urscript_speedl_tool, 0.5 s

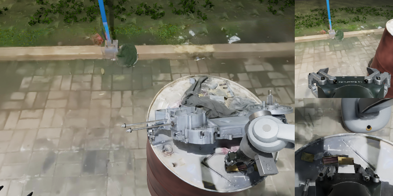R 323 782 245, 1 100 3, -100 1 -6, 41. L -413 695 143, 16 59 79, 98 -2 -19, 102. Camera 834, 0 81 58, 100 0 0

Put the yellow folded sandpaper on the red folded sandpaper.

speedl(in_tool([-0.016, -0.065, 0.024, 0.00, 0.00, 0.00]), a=5) # right
rq_move(255) # right
speedl(in_tool([0.000, 0.000, 0.000, 0.00, 0.00, 0.00]), a=5) # left
rq_move(0) # left
